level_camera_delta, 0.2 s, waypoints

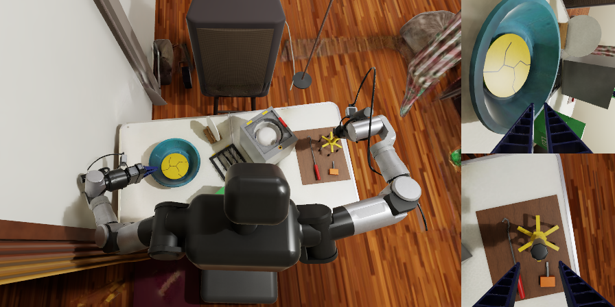R 500 1173 471, 5 93 35, 100 -3 -6, 49. L -365 1257 336, 69 57 46, 47 -82 32, 15. Camera 1403, -1 95 31, 100 1 0

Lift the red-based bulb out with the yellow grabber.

R499501500500500500499 L499499500501500501499
